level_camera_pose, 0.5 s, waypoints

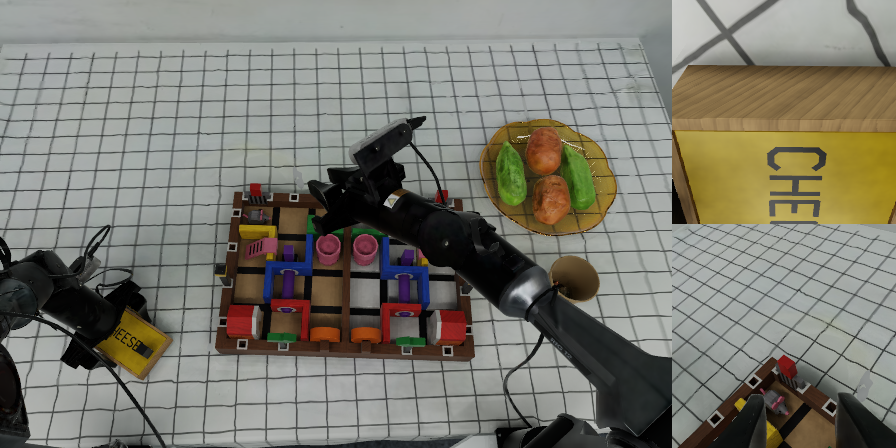R -4 616 347, -63 50 59, 74 16 66, 28. L -322 845 185, 22 97 -14, 52 0 85, 76. Camera 866, 2 91 42, 100 -2 0
R499654337437550559574516566028 L420711296522597486552500585076

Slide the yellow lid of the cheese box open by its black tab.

R456670319426546550560512579028 L420712296522597486552500585035
